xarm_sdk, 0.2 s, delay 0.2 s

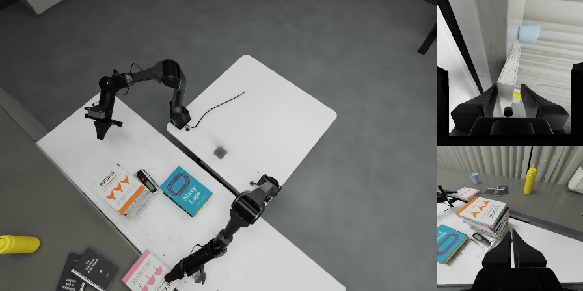R 347 -362 265, 78 38 -50, 44 -90 0, 0. L 543 221 110, 93 -33 -16, 18 2 98, 44. Camera 338 294 1181, -29 -26 -92, -66 75 0
right.set_servo_cartesian([346.8, -362.0, 264.6, 179.7, -59.7, 26.1])
right.set_gripper_position(0)
left.set_servo_cartesian([542.9, 220.9, 110.1, 99.3, 4.7, 70.9])
left.set_gripper_position(373)

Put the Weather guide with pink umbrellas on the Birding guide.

right.set_servo_cartesian([346.8, -361.9, 264.6, 179.9, -59.7, 25.9])
left.set_servo_cartesian([541.7, 221.1, 119.5, 100.1, 4.3, 70.9])
left.set_gripper_position(103)
